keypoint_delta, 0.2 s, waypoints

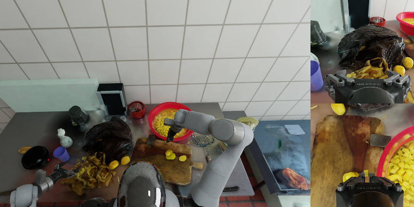R 71 1025 569, -26 96 3, 12 1 99, 10. L -520 989 397, 28 59 76, 94 -2 -33, 102. Camera 1173, -1 74 68, 100 1 0

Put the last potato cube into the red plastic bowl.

R535496564501501507501500498
